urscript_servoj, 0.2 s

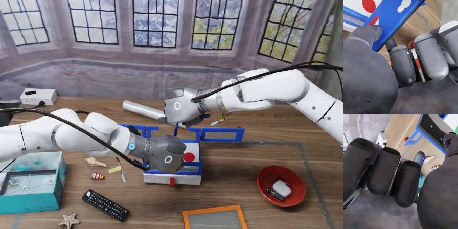R joints 18 -50 -63 -105 -58 49 16, 570 -1 318, 64 2 -77, -14 -98 -14, 34, tips -50 -139 237, -46 -183 236, -17 -140 136, 2 -141 135, 18 -144 125. L joints -32 62 99 -122 87 -28 12, 506 11 229, 79 -16 -59, -18 -98 3, 5, tips -53 156 222, -54 171 222, -28 144 137, -6 148 132, 11 151 128. Camera -40 31 918, 72 -2 -69, 0 -100 3
servoj([0.3118, -0.8811, -1.1077, -1.8379, -1.0099, 0.8489, 0.2802]) # right
rq_move(162) # right
set_thumb([-0.050, -0.139, 0.237]) # right
set_index([-0.046, -0.183, 0.236]) # right
set_middle([-0.017, -0.140, 0.136]) # right
set_ring([0.002, -0.141, 0.135]) # right
set_little([0.018, -0.144, 0.125]) # right
servoj([-0.5666, 1.0808, 1.7315, -2.1280, 1.5099, -0.4887, 0.2121]) # left
rq_move(241) # left
set_thumb([-0.053, 0.156, 0.222]) # left
set_index([-0.054, 0.171, 0.222]) # left
set_middle([-0.028, 0.144, 0.137]) # left
set_ring([-0.006, 0.148, 0.132]) # left
set_little([0.011, 0.151, 0.128]) # left

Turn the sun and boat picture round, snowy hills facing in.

servoj([0.2853, -0.8901, -1.1057, -1.8424, -1.0328, 0.8337, 0.2576]) # right
rq_move(155) # right
rq_move(255) # left
set_thumb([-0.053, 0.156, 0.223]) # left
set_index([-0.054, 0.170, 0.222]) # left
set_little([0.011, 0.152, 0.128]) # left
